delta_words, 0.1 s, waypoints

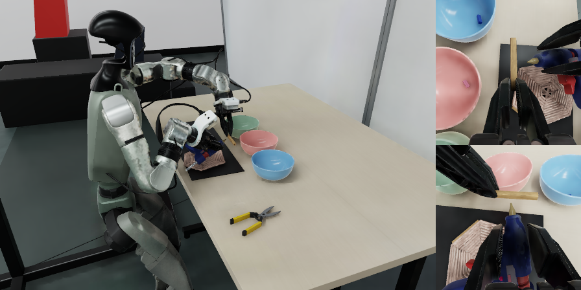R -4 544 1024, 72 53 45, 47 12 -88, 30. L 31 526 1072, 17 81 -56, -93 -4 -36, 7. Camera 628, 0 47 88, 100 1 0

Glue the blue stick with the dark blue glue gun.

R right 14 up 8 near 48 tipnear 2 ccw 4 tipleft 3 close 30 L near 1 tipaway 0 close 7
